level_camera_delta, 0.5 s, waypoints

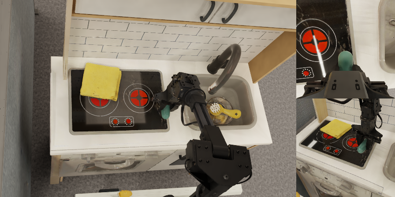R 267 789 326, 0 100 0, 100 0 -2, 23. Camera 914, 24 89 38, 96 -26 0

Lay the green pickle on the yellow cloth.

R369498557502497500477
